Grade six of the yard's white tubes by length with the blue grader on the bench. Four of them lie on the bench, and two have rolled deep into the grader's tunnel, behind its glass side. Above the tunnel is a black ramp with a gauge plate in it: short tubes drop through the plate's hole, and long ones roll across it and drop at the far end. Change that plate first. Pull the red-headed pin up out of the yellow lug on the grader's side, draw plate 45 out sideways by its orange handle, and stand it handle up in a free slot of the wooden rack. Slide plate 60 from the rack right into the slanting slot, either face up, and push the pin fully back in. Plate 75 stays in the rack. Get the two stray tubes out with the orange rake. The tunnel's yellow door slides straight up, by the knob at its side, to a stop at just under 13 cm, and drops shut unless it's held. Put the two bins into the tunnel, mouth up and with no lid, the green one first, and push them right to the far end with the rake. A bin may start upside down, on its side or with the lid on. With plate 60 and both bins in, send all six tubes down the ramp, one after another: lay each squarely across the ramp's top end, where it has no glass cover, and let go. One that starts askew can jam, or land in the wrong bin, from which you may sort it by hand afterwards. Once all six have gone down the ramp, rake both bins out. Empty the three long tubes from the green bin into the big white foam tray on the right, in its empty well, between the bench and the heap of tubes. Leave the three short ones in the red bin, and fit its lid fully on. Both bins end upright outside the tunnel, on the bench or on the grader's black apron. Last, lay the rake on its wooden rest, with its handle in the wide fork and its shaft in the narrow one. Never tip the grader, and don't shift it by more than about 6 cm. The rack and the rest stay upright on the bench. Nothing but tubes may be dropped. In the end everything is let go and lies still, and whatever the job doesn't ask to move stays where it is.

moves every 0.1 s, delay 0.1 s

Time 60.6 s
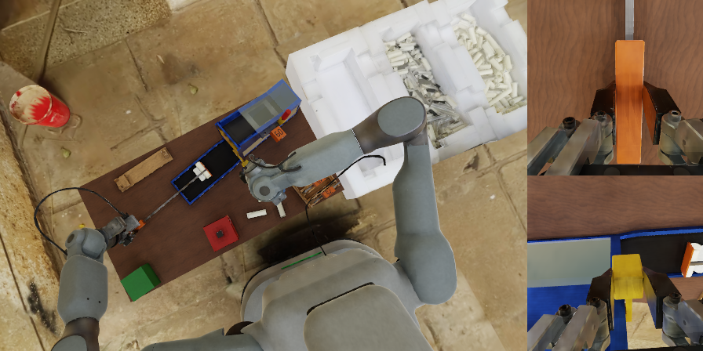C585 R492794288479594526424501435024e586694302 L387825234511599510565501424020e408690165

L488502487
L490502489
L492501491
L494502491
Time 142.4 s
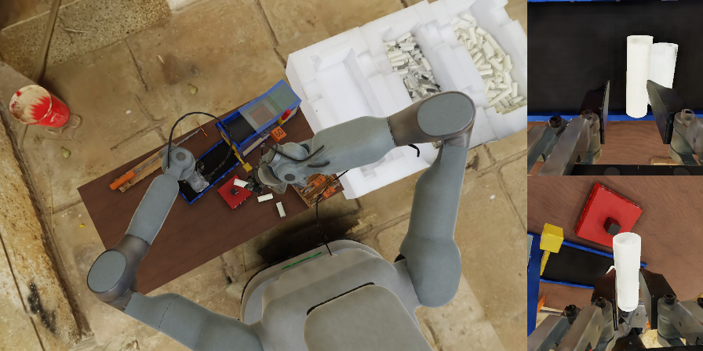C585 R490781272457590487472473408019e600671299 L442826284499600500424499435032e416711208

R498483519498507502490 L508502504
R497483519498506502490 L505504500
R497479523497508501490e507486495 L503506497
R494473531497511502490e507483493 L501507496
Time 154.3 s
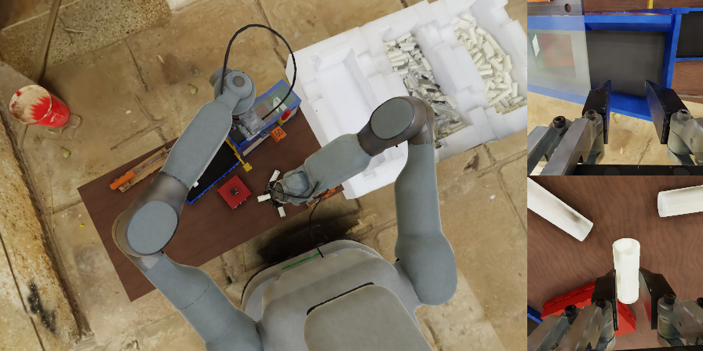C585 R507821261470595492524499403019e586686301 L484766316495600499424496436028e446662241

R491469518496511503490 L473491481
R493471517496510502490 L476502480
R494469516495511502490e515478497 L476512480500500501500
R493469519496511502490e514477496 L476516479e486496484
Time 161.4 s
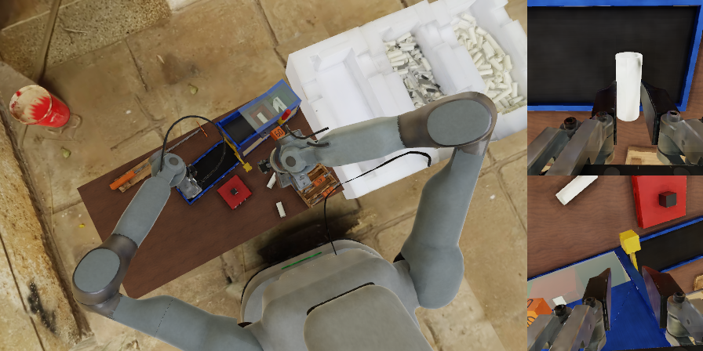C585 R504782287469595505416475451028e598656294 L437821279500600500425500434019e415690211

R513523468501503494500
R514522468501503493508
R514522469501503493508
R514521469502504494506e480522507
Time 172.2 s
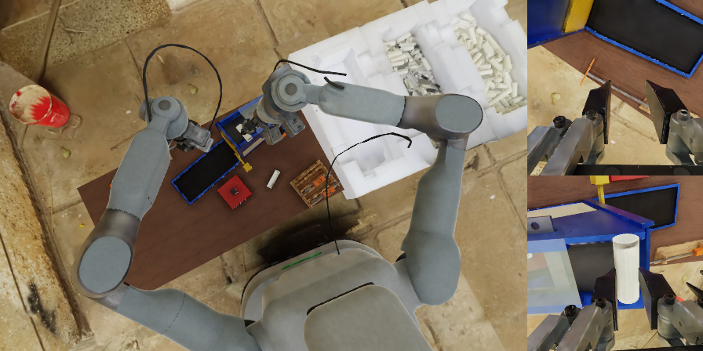C585 R489764310457589486430457443019e608687300 L450773304502600500459501409028e427664222

R487530522499498499490 L467513488500488498500
R496521519 L480509492500493499500
R503509513e491493499 L480508494501493499500
R503501506 L474511492501490499500
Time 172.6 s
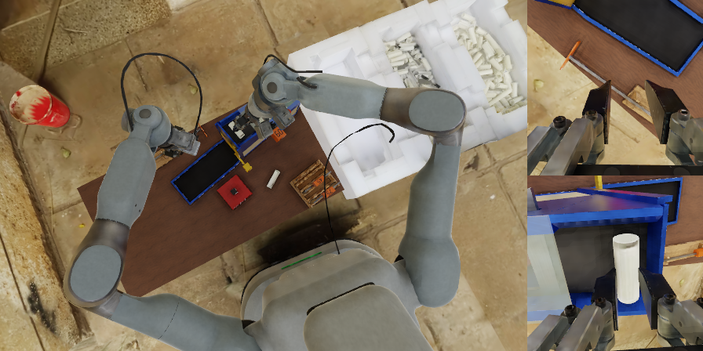C585 R484772315457589483432456442019e596673300 L440777300504600501470502405028e423666217

R501500502 L466515488500487498500
L480509494500492498500
L479508495500492499500
Re495488497 L474510494501490498500
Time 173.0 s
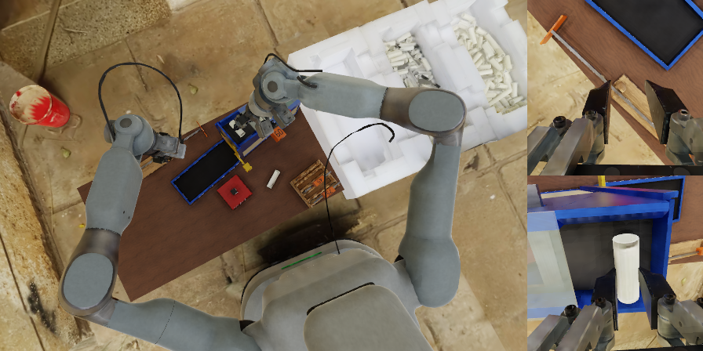C585 R484772315457589483432456442019e595672300 L430781297506600502483503401028e420669213

Re494486497 L465514490501488498500e488517484
R501500502 L478509493500492499500e492513490
R501500502 L481508495500492498500
L476509495501490498500
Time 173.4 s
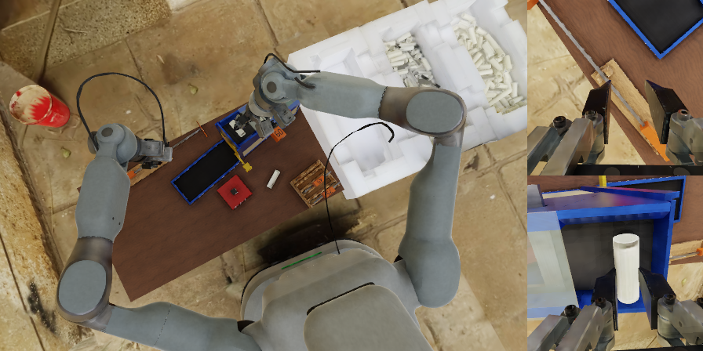C585 R484773315457589483432456442019e593669299 L420785293508600503496503400028e416674208

Re495490497 L465514490500488498500
Re494487496 L478509493500493498500
R501500502 L478509493500493498515
R501501502 L474511492501490498515
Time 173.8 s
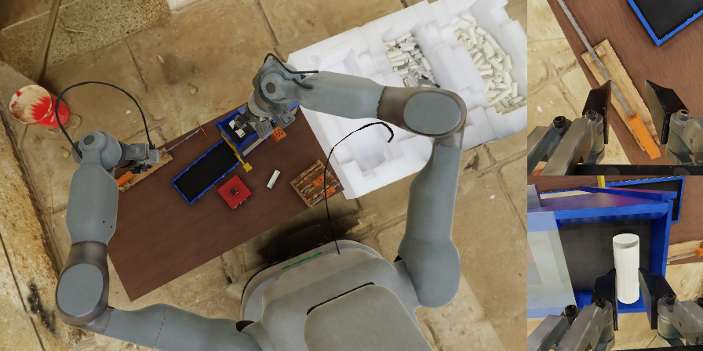C585 R484772315457589483432456442019e592666298 L410789290510599504509503400030e415677206

R500500501 L466515489500487498511
Re495491497 L478510493500492499500e496513494
Re494489496 L479510493500493499500e496514494
R501500502 L476513494501490497500
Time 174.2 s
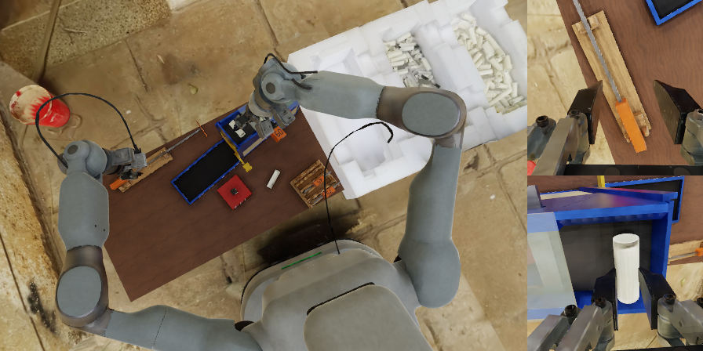C585 R484772315457589483432456442019e591665298 L400794287512599505521503402043e413681204

L468517489500488497500
L478510493500492499500
L479511495501492499500
Re495491497 L477517495501490498500
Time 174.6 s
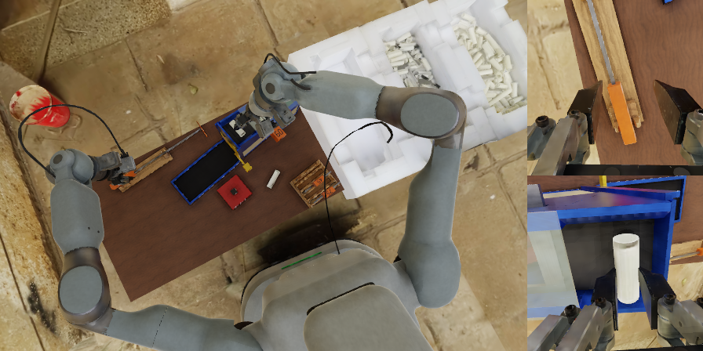C585 R484773316457589483432456442019e590663297 L391799284514599507534502406043e412687203

Re494490496 L471521490500489498500
L480513494500492499500
L485511497500494499500
L488512499501494498500
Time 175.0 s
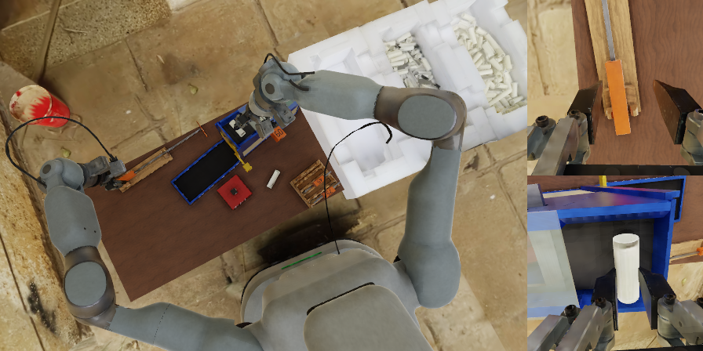C585 R484772316457589483432456442019e588661296 L382806280515598509545501411043e412692204

L488512497500494499500
L489509498500495500500
Re495493497 L493507501501496499500
Re495492497 L494506500501497499500
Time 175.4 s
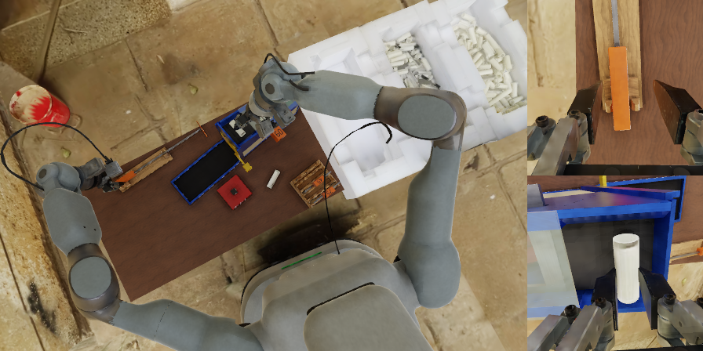C585 R484772315457589483432456442019e588661296 L378810279516598510552500414043e413696205

L494505499
L497504501500498500500
L497504501
L497504501500498499500
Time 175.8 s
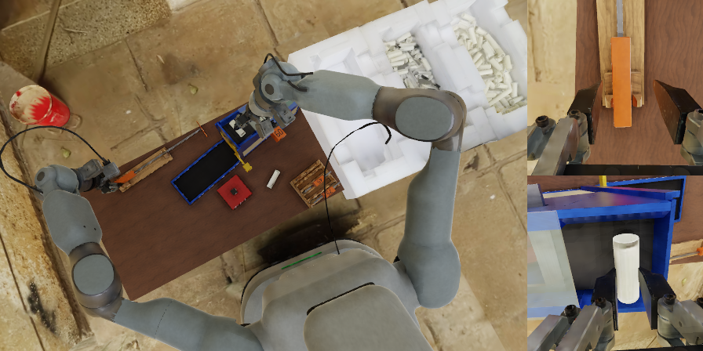C585 R484772316457589483432456442019e587659295 L376812278516598511554500416043e413698206

L497503501
L497502501
Re497495498
Re497495498 L501500502
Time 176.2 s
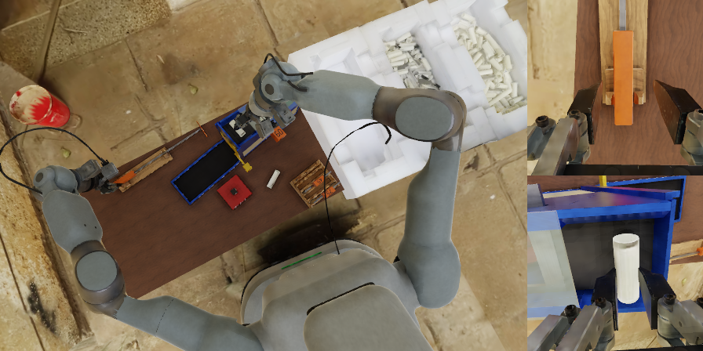C585 R484772315457589483432456442019e587659295 L374813278517598511556500417043e414700207

L501500502
L501500502
L502500502
L502499502
L502499502
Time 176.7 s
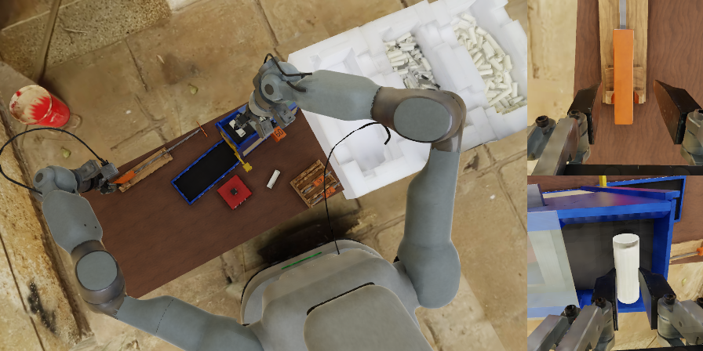C585 R484772316457589483432456442019e586658295 L374813278517598511556500417043e414700208

L501499502
L500499502
L500499502
L500499502
L501499502
L501499502
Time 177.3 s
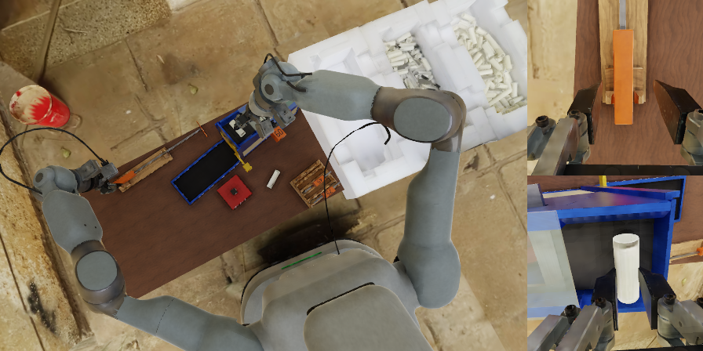C585 R484772316457589483432456442019e586658295 L374813278517598511556500417043e414700208

L501500502
L501500502
L501500502
hold
Le498501496
R501507501
R502514501
R503515500
R502510499
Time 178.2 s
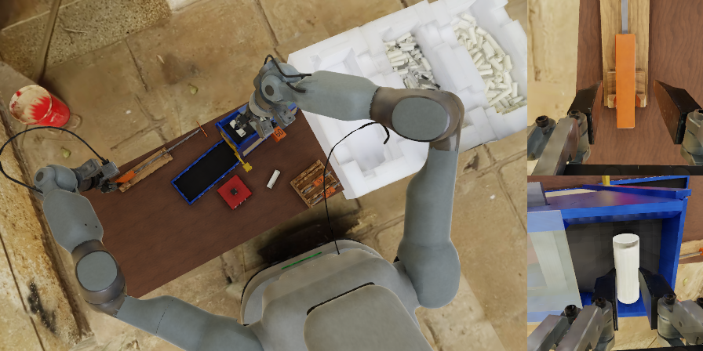C585 R485775316457589483432456442019e586660295 L375813279517598511555500417043e414701207

R500504500500500500514
R500502500500500500511
R500502500500500500509
hold
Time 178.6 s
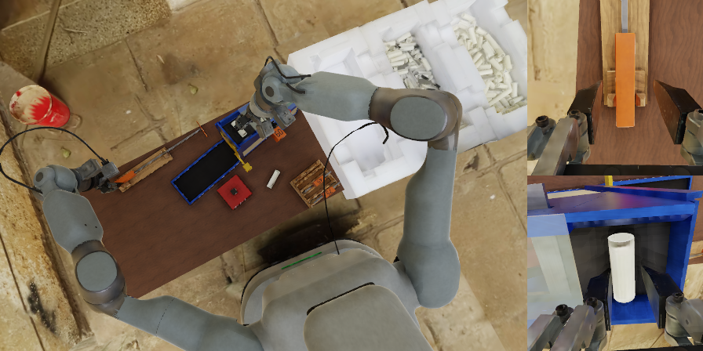C585 R485777316457589484431456442028e586661296 L375813279517598511555500417043e414701207

hold
hold
hold
R512482499499501499500
R524464499499503499500
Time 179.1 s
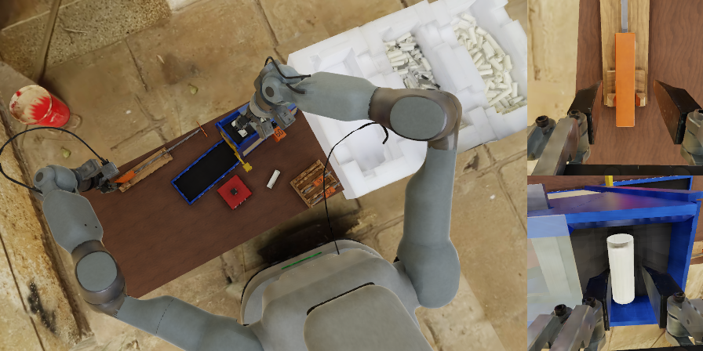C585 R485776316457589483431456442028e586660296 L375813279517598511556500417043e414701207

R527474490498507497500
R525496475496510495500
R523509466495509495500
R523510470494510495500e516495497
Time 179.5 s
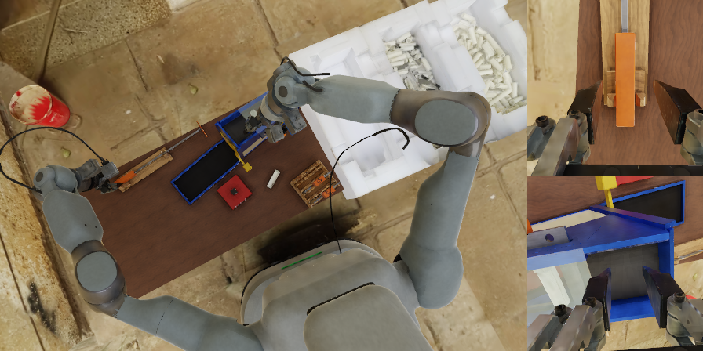C585 R494769311459590485423457453028e594652292 L375813279517598511556500417043e414701207

R523512470493512494500e515499499
R518510475495509495500
R518513476494509495500
R521518478493512494500
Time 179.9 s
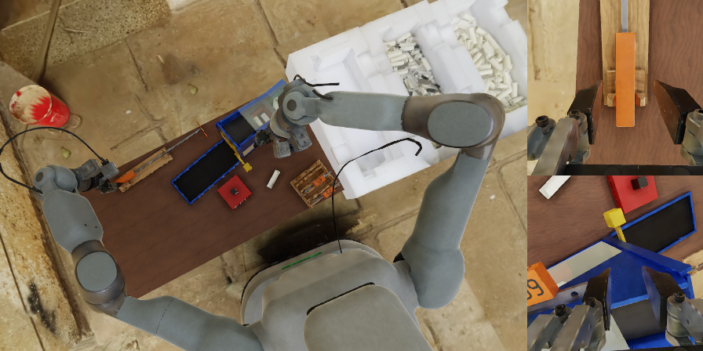C585 R502774300463591483414459469028e598650291 L375813279517598511556500417043e414701207

R518516483495509495500
R518518485494509495500e510512505
R520523486492512494500e511518508
R515519487493509496500
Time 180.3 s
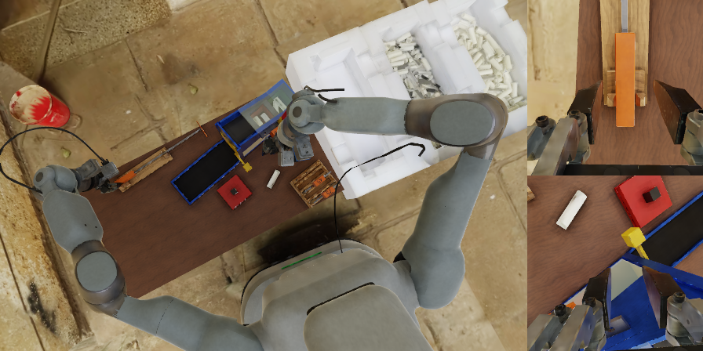C585 R509781295467592481408464486028e600652292 L375813279517598511556500417043e414701207

R513520489493509496500
R516526490491512494500
R514520493494508495500
R510521494494509495510
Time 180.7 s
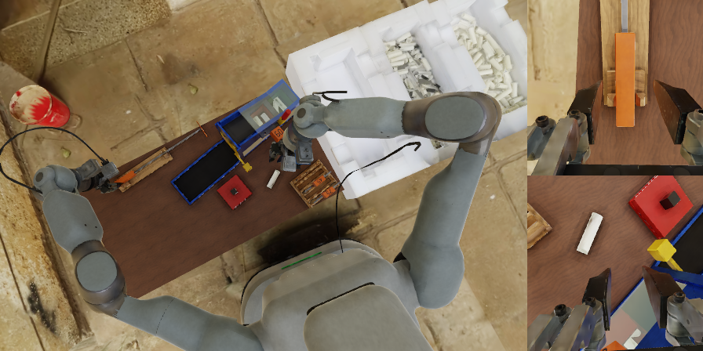C585 R515790290470592476405470503028e601658295 L375813279517598511556500417043e414701207

R509526491491513494510
R511535489489514492513e496531511
R507534491490514492508e496533511
R501530493491513493505
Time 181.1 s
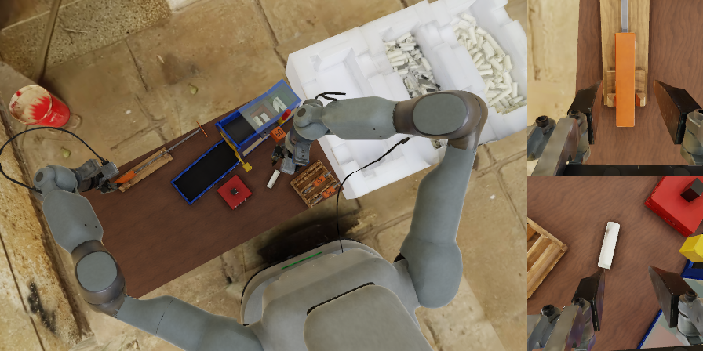C585 R518801287473591469405480523041e599666298 L375813279517598511556500417043e414701207

R500526495492510494500
R499521496494508495500
R500511499497505497500
R499509499497504497500e500513502
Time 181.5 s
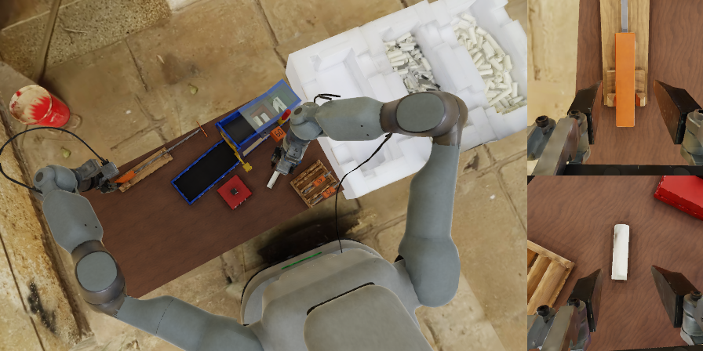C585 R519811284476590464408491538043e595675300 L375813279517598511556500417043e414701207

R498510499497505497500e500514502
R499511499497505498500
R499508499498503498500
R499506499498503498500
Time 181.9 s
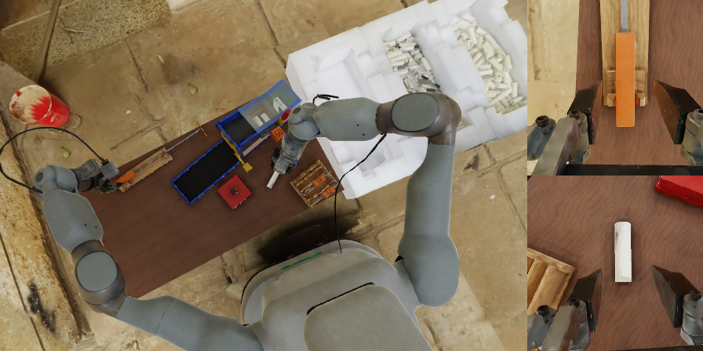C585 R518815284477590462410496544043e595680301 L375813279517598511556500417043e414701207

R499505499498503499500
R500505500498502499500
R499505499498502499500
R498505499498502499500
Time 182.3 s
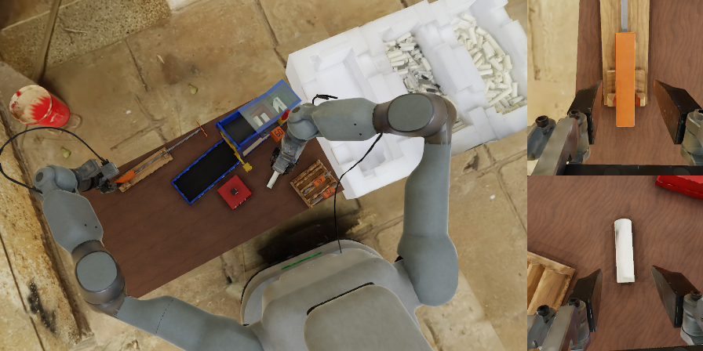C585 R518817284478589461412498547043e594682301 L375813279517598511556500417043e414701207

R499503498
hold
hold
hold
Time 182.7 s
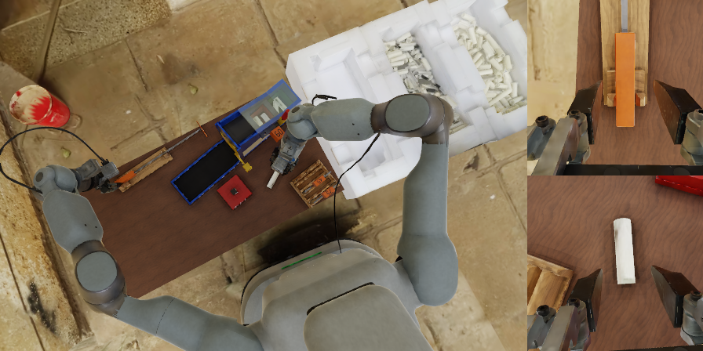C585 R518818284478589460412500548043e593684301 L375813279517598511556500417043e414701207

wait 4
R496512493500501500500
R492525487500502500500
R492529485
R494525490
R496516495e498517500
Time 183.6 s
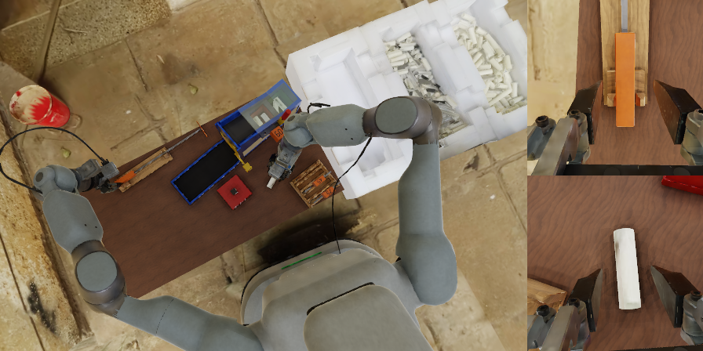C585 R515827279477589460413500550043e590689302 L375813279517598511556500417043e414701207

R499507499501500500460e503510500
R499501501500501500460
R500500502500500500467
R501500502500500500482
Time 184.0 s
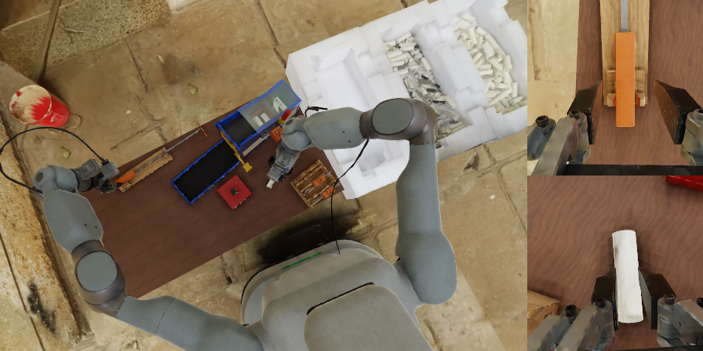C585 R515830278477589460413500550019e589693302 L375813279517598511556500417043e414701207

R500500502500500500482
R500500501500500500482
R500483501
R500466501
R499473503
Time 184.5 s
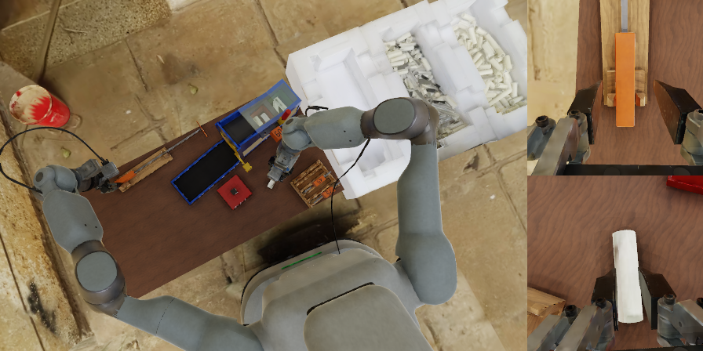C585 R515826278478589460413501550019e590691302 L375813279517598511556500417043e414701207

R499491501e508497500
R502500499e505503500
hold
hold
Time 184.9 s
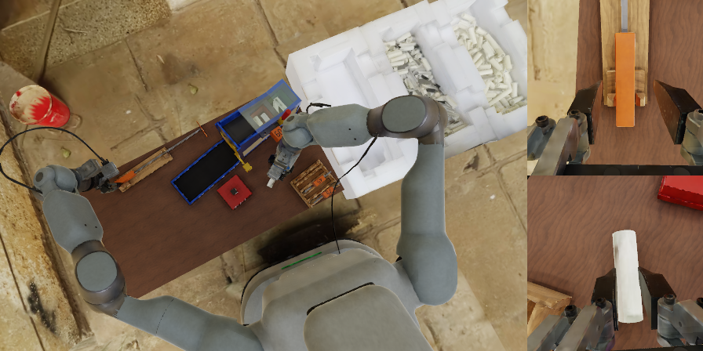C585 R515821278477589460413500550019e593687302 L375813279517598511556500417043e414701207

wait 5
R496478504499508500490
R493455507497515499490
R490445509496517500490
R491449507496518500490e537486494
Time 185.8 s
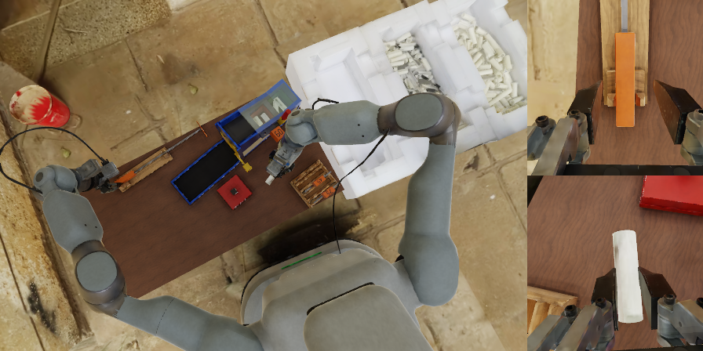C585 R513810280472588461422503562019e599683301 L375813279517598511556500417043e414701207

R493457508496518500490e537494493
R492459507495518501490
R493464508495518500490
R493468510496518500490
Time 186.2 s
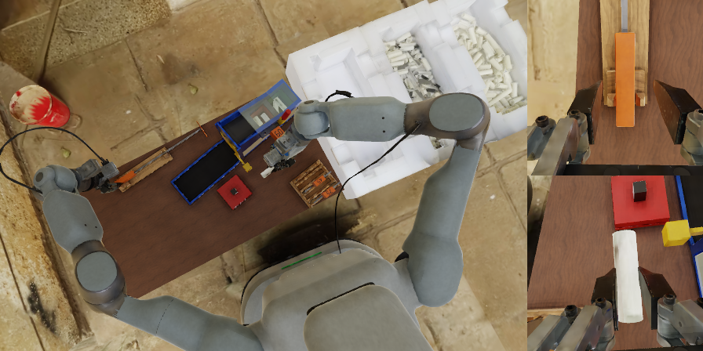C585 R510793284463586464441508580019e612678298 L375813279517598511556500417043e414701207

R494471511496518500490
R494473511496518500490e520499493
R494476513495518499490e517500494
R494477512495518499490
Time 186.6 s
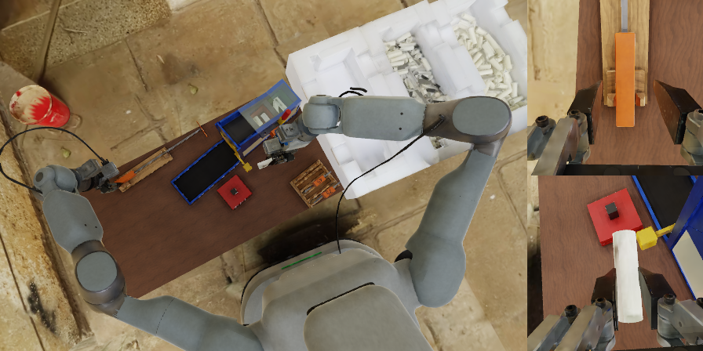C585 R508781289455584470465514593019e621676295 L375813279517598511556500417043e414701207

R494479514496518500490
R494480513495517500490
R494483513495518499490e503486496
R493483515495518499490e500482496
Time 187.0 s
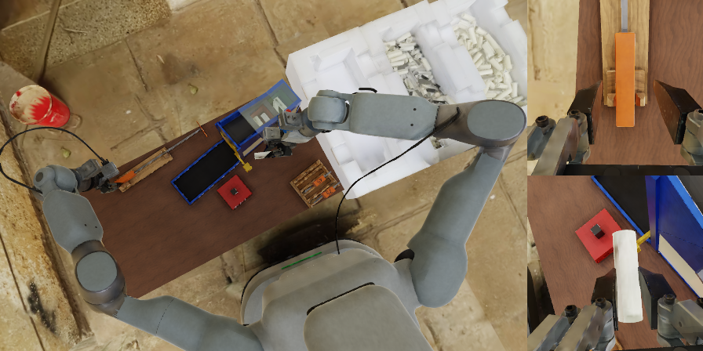C585 R506773295448582477491522597019e626675293 L375813279517598511556500417043e414701207

R494486515496517498490
R494488516495518499490
R491486515495518500490
R490487516495518499490e493482498
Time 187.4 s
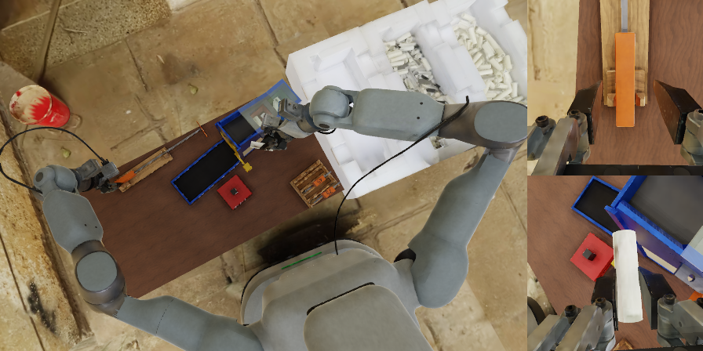C585 R503767301444582485517529594019e626671292 L375813279517598511556500417043e414701207

R488488514496517499490e487477499
R488491518497518499490
R486496516496518500490
R482499515496518501490e482490503
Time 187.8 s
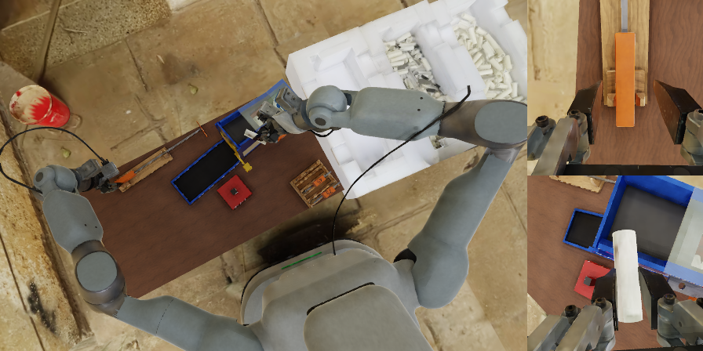C585 R498763307442581494542535584019e622666292 L375813279517598511556500417043e414701207

R479506514496518501490e477492505
R482512514496516500490
R488511509497510500490
R490510506498507500490
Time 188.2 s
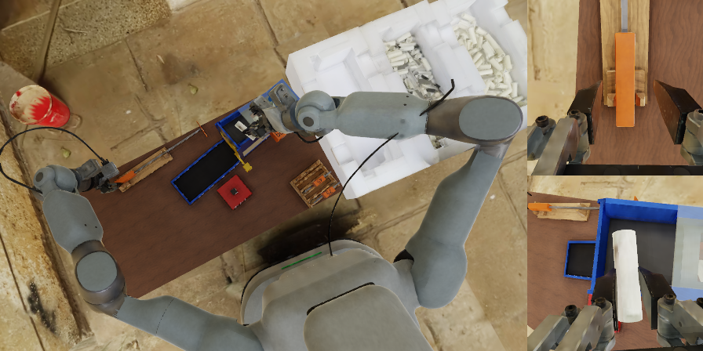C585 R491765313441581503559541570019e615664294 L375813279517598511556500417043e414701207

R490510505499507501490
R491511504499506501490
R493510502499504500490
R493507502499503500490
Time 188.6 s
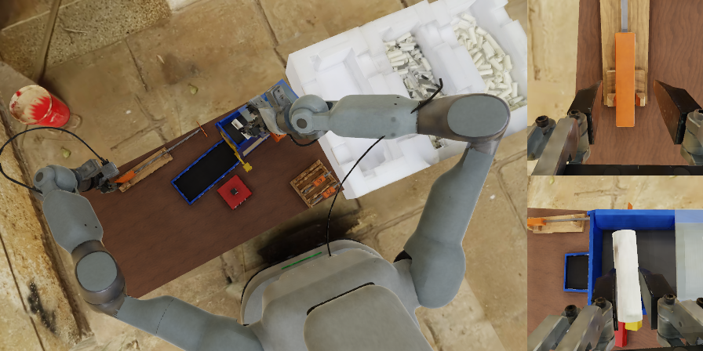C585 R487769315441580507565542564019e612667296 L375813279517598511556500417043e414701207

R494505503499503500490e499514504
R495505503499503500490e501516504
R496505502499503501490
R496505502499503501490
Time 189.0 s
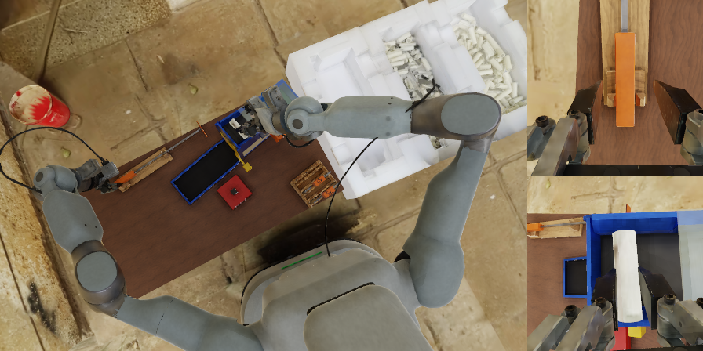C585 R485771315441580509567543561019e611670297 L375813279517598511556500417043e414701207

R496505502499503500490
R497503501
R498501500e502507501
Re503507501
